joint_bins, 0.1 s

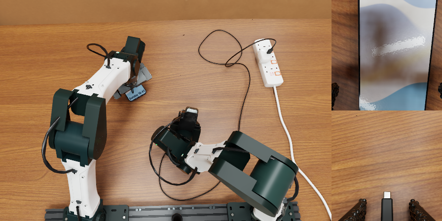R joints 53 114 42 14 52 51, 321 -49 13, 82 -22 -52, -25 -97 2, 40. L joints -15 128 93 -45 -11 -47, 456 164 30, 24 14 -96, 54 -84 1, 99. Camera 66 33 789, 35 0 -94, -2 -100 0

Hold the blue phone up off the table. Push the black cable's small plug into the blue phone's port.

128 128 128 129 128 128 101 129 131 131 128 128 129 255
